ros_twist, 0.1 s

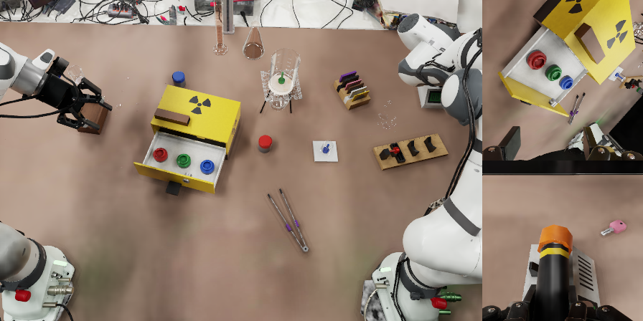R 678 -785 95, -3 -71 -71, -100 2 3, 33. L 371 341 272, -14 -75 -64, 54 -60 59, 65. Camera -198 -30 1184, 44 -1 -90, 2 -100 2

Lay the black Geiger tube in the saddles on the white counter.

right_twist: {linear: {x: 0.000, y: 0.000, z: 0.000}, angular: {x: 0.00, y: 0.00, z: 0.00}}
right_gripper: {position: 0.000}
left_twist: {linear: {x: 0.000, y: 0.000, z: 0.000}, angular: {x: 0.00, y: 0.00, z: 0.00}}
left_gripper: {position: 0.064}
